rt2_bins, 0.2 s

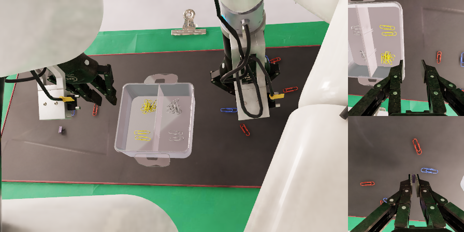R 425 -178 47, 1 2 -100, -12 99 2, 6. L 413 84 84, 0 -16 -99, 5 99 -16, 28. Camera 4 -205 865, 42 18 -89, 5 -98 -17

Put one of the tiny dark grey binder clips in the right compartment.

0 129 146 139 136 130 124 255 124 144 125 134 129 131 184
